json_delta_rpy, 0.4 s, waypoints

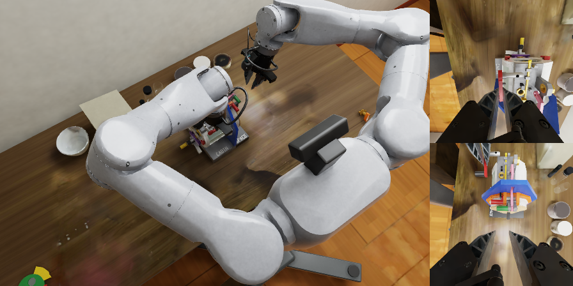R 410 -151 256, -1 27 -96, 100 4 0, 23. L 357 8 216, 0 -12 -99, 100 3 0, 6. Camera -34 286 1134, 35 -23 -91, -56 -83 0

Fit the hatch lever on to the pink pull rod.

{"right": {"position": {"x": 0.0, "y": 0.3, "z": 0.1}, "grip": 0.29}, "left": {"position": {"x": 23.4, "y": -20.3, "z": 3.2}, "rotation": {"roll": 1.1, "pitch": -0.6, "yaw": -2.0}, "grip": 0.00}}
